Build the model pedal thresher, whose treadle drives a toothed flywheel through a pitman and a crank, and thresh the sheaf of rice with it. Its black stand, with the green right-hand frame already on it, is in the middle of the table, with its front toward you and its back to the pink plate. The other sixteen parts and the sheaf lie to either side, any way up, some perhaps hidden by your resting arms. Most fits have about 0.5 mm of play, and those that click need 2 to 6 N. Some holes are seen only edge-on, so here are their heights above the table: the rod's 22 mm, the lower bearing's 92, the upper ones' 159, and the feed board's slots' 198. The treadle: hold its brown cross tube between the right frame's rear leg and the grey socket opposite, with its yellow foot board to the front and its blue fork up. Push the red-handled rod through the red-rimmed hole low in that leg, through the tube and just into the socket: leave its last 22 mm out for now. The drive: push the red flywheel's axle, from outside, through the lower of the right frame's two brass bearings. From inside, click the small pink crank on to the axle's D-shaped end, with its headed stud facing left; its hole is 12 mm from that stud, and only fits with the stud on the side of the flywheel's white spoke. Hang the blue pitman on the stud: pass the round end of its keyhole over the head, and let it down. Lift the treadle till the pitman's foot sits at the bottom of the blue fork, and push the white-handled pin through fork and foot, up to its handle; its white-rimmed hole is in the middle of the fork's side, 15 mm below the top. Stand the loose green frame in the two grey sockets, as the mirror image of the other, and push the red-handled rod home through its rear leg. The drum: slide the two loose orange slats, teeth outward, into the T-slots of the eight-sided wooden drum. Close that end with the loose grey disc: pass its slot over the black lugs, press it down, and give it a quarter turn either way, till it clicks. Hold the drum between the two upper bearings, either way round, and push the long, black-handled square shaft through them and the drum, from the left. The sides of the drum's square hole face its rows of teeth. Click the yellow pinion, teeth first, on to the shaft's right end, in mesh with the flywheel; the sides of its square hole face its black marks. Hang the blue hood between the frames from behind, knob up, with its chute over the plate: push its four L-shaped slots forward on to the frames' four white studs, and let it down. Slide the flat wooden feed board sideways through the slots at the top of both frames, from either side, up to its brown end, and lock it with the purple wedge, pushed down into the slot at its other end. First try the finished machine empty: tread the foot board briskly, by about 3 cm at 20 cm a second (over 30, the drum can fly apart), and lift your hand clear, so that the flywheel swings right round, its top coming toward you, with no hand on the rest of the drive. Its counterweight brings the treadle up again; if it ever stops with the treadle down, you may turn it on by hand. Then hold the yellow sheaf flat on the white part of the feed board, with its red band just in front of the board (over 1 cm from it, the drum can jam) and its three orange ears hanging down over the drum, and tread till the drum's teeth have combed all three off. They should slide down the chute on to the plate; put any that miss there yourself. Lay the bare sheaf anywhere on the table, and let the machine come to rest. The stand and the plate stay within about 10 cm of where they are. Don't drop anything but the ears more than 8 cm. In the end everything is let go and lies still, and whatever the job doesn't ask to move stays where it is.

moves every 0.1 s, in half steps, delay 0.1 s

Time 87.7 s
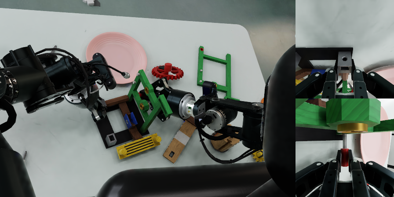C558 R554706367446567550471429564015e637629311 L525708354545587521541501409025e466610305

R500500502
R499500504
R499502506
R499502504
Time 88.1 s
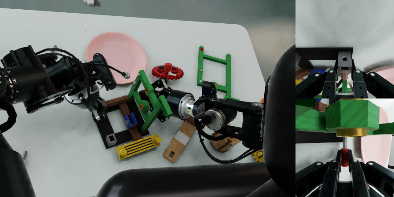C558 R554706367446568550471429564015e637629311 L525708354545587521541501409025e466610305

R502502500
hold
hold
hold
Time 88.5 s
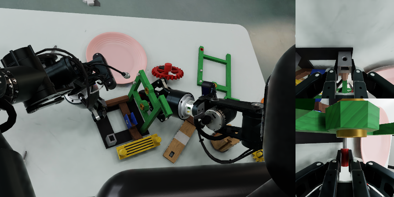C558 R554706367446568550471429564015e637629311 L525708354545587521541501409025e466610305

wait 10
R502502500500500500518 L500500498500500500518
R502502500500500500518 L500500498500500500518
R504502503500502500515 L498500500500500500514
R503496510 L496502503
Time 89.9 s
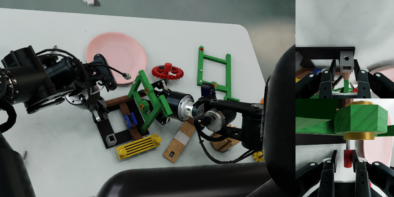C558 R554707366446568549470430565031e637629311 L526708353546587520540500408042e466610305

R503496508 L495502505
R503496506 L496500503
R503498506
R513484494 L488482496
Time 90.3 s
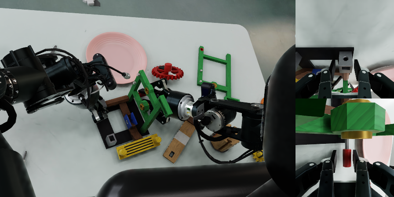C558 R554707367446568550471430565032e638628310 L525708354545587520541500409042e465609304

R525468481 L481464491
R528462475 L475454495
R530464476 L475452495
R516478486 L484470498
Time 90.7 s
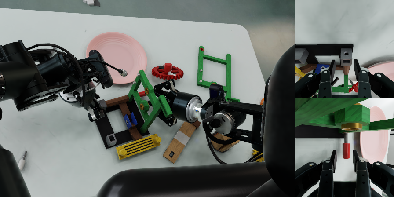C558 R559700362446568550471429565032e643626309 L521700352545587520541500409042e461605303

R506492497 L494488501
hold
hold
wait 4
R504496501504492497514
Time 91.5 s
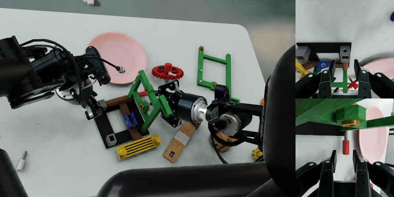C558 R560699362446568550471429565032e646623308 L520699352545587521541500409042e459603302

R510494503509484495514
R519490511511478491509
R526488516514474486500
R532484520515472482500
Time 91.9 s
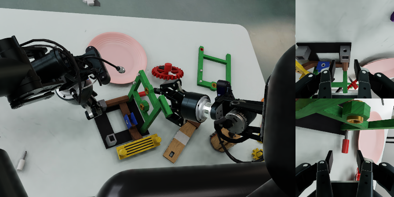C558 R562698363442567546458427554045e647619309 L520699352545587521541500409042e459603302

R535482523515470482500
R540478532515472480500
R542478536513474476500
R539476540514476474500
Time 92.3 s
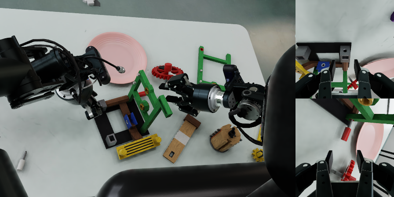C558 R569694367444572540437431536045e648612312 L520699352545587521541500409042e459603302

R537474541516476474500
R535474543514476474500
R532474545514476474500
R526476546514478472500
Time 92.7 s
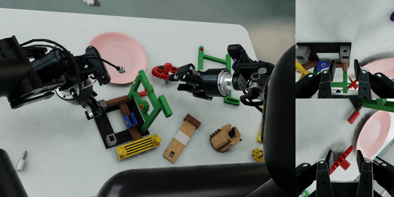C558 R577690374451579538420442517045e647605315 L520699352545587521541500409042e459603302

R521480541514478472500
R511482540514476474500
R509486538512476471500
R502494533510476471500
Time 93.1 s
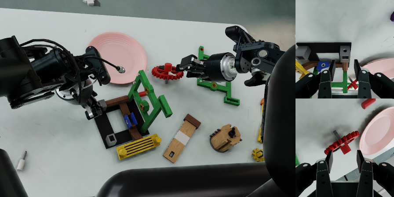C558 R581687382462585537409460498045e642601319 L520699352545587521541500409042e459603302

R494498529510476473500
R487506524510474473500
R483510520508474473500
R487506510504484484500
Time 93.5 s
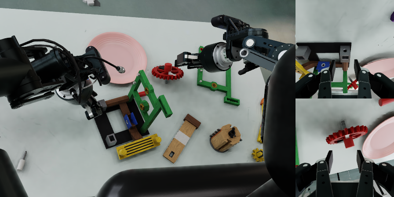C558 R579688387473589537404479479045e634599323 L520699352545587521541500409042e459603302

R487506506503488490500
R492510503502486488500
R486510502502486488500
R487508504503490492500
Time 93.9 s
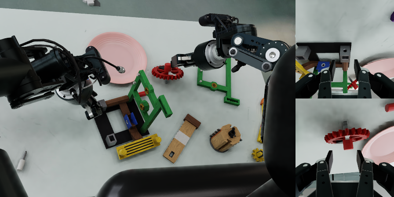C558 R578690388476590536405487471045e629599325 L520699352545587521541500409042e459603302

R488508500501490492500
R490510499501490492500
R488508500501492492500
R494506501501496496500
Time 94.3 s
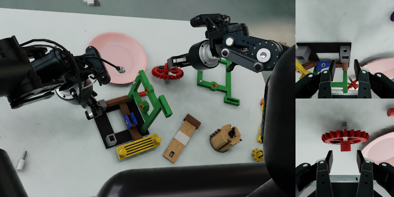C558 R576692387479591535407492465045e625600326 L520699352545587521541500409042e459603302

hold
hold
hold
R497514506
R494526511
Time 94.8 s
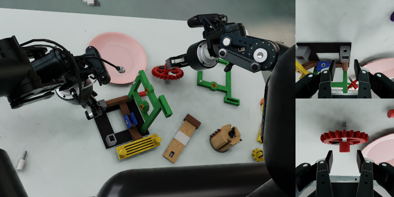C558 R575692388479591536407493464045e623601327 L520699352545587521541500409042e459603302

R495524505
R495520505
R495520505
R496520503
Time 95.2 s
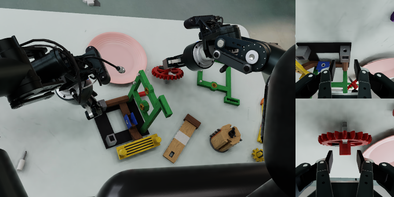C558 R574696390479591536407493464045e620604327 L520699352545587521541500409042e459603302

R496518503
R498514502
R498514502
R497514504
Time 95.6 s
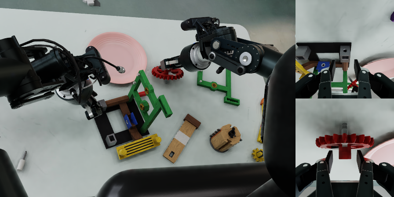C558 R574699391479591536407493464045e618606327 L520699352545587521541500409042e459603302

R496516503
R496510499
R498506498500500500463
R500502498500500500463
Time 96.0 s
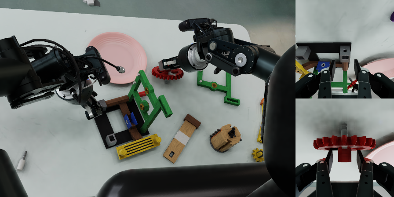C558 R573701392479591536407493464033e616608327 L520699352545587521541500409042e459603302

R500502498500500500475
R500500498500500500486
R500500498498500500486
R500502498498500500486
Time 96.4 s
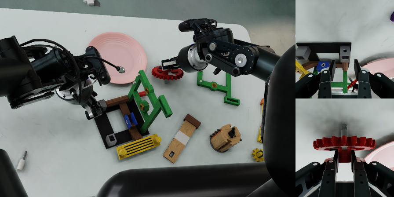C558 R573701391479591536407492464023e616608327 L520699352545587521541500409042e459603302

R500502500
hold
hold
hold
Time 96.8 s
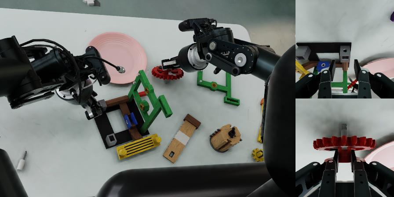C558 R573701392479591535407492464023e617607327 L520699352545587521541500409042e460603303

R500478498 L507512505500500500506
R501456496500502502490 L513526508500502500506
R496454497497510510490 L519536507
R495470495494516515490 L518538504
R494488487489520519490 L516532502
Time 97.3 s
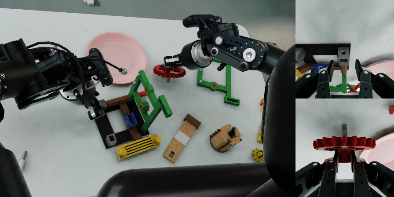C558 R572695389476591533406486470023e621605327 L523704354546587521540501408047e463607304

R494494485489524521490 L512526502
R498496484487528520490 L506514501500500500462
R499496480485530520490 L502506498500500500462
R498496482485530518490 L500502498500500500474
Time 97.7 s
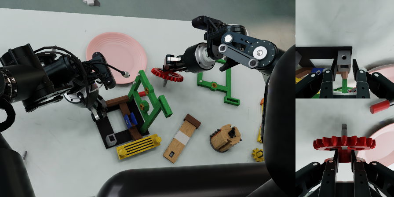C558 R571695385469591529405471491023e626605325 L525707354546587520540500408025e466609305

R499496480485528518490 L500502500500500500485
R501494480483528518490 L500502500500500500485
R503494480483530518490 L500502498500500500485
R503494480483530518490
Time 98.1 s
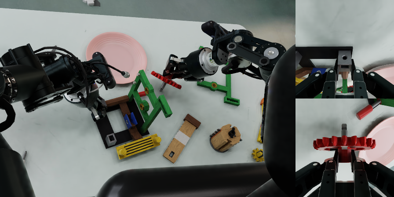C558 R571695380464590524410459515023e630607324 L525707354546587520540500408025e466609305

R501494478482528516490
R503494478480530515490e515486496
R501492478480530515490e515482496
R507492481480528511490
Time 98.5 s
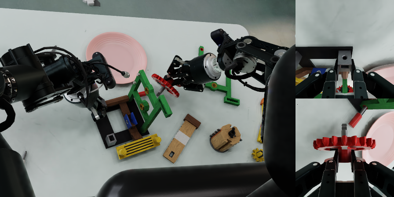C558 R571695374458589519421454540023e635606322 L525707354546587521540501408025e466609305

R503490478480528513490
R502492474480528513490
R502492472478526513490e515484494
R500490472476526513490e510478497
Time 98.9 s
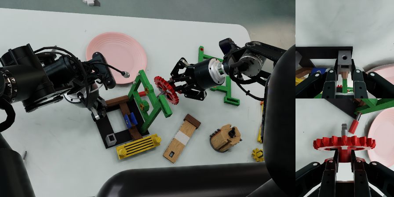C558 R572694367453587512435456562023e638605320 L525707354546587521540501408025e466609305

R501486476478526511490
R500486474478526511490
R500488474476524511490
R500492486487514506490e502482500
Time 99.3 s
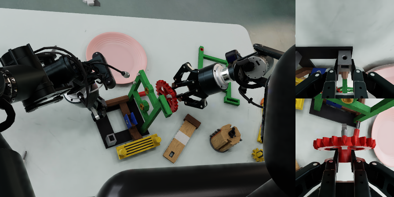C558 R572692361448585506451464580023e641603319 L525707354546587521540501408025e466609305

R499490490491512505490e499478504
R496486487489512507490
R497490494491510505490
R494494497496504501490
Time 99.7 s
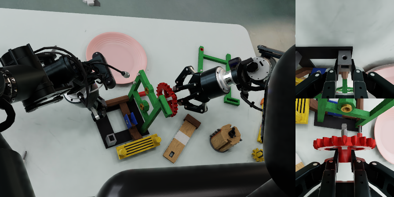C558 R571692358446584504459469586023e641601319 L525707354546587521540501408025e466609305

R488494496498502502490e491484507
R482492496497502504490e487480508
R484492496
R482492496500502502490
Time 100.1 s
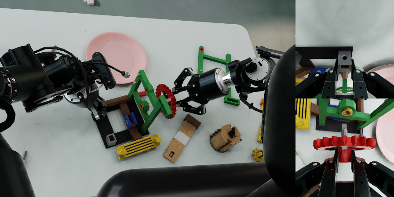C558 R570691356445583503460471587023e640599320 L525707354546587521540501408025e466609305

R488494496
R492494501
R495494505e493488505
R495494505e493488505
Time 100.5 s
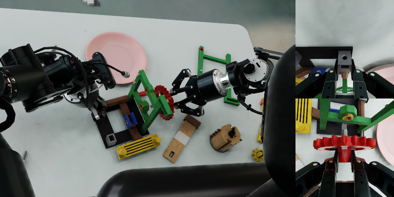C558 R568692355445583503461471588023e640599320 L525707354546587521540501408025e466609305

R495492505
R495492505
hold
hold
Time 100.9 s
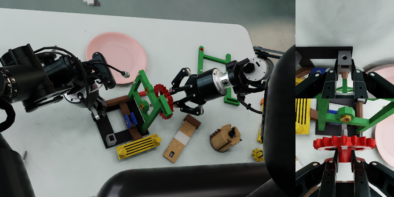C558 R568691356444583503461471587023e639598320 L525707354546587521540501408025e466609305

hold
hold
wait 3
R500500500500502500490
R494500497
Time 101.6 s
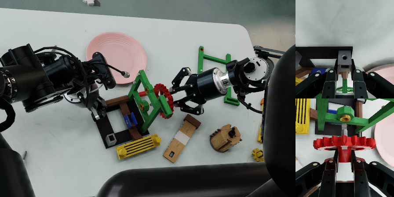C558 R568691356444583504462470588023e639598321 L525707354546587521540501408025e466609305

R491502495
R490500497
R491500495e487486506
R489500494e485484508
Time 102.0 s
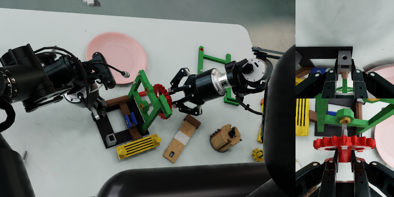C558 R567691356444583504463471588023e638597321 L525707354546587521540501408025e466609305

R487500492
R487500494
R493500495
R496500497
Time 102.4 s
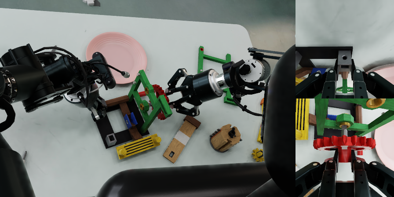C558 R565691355444583504462470588023e637596322 L525707354546587521540501408025e466609305

hold
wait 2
R491500495
R483500492
R483500492
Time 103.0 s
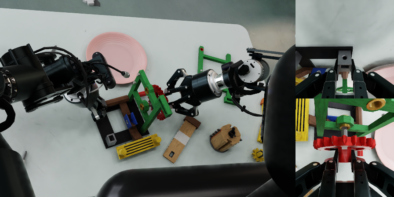C558 R563691354445583504462471588023e636596322 L525707354546587521540501408025e466609305

R487500494
R487500492
R485500492
R489500492
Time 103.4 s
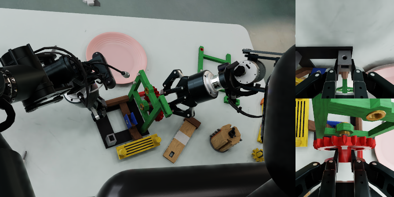C558 R561691353445583504462471588023e635596323 L525707354546587521540501408025e466609305

R489500492
R489500492
R493500495e489492505
R497500496e492492503
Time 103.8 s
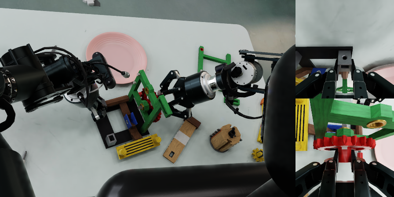C558 R559691352444583504463471588023e634596323 L525707354546587521540501408025e466609305

hold
hold
hold
L500502500500500500518
